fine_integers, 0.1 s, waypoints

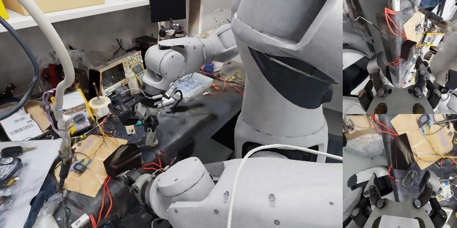R 304 261 111, 14 46 -88, 95 -30 0, 113. L 201 411 97, 72 -10 -69, 68 -9 73, 79. Camera -42 604 562, 42 -67 -61, -85 -53 0
30398,26078,11142,-22483,-16464,-5772,11345,20074,41056,9705,18387,16067,6907,7937

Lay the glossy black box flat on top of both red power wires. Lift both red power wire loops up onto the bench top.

29509,23515,15555,-22432,-16391,-5861,11380,20031,41010,9708,18383,16078,6906,7991
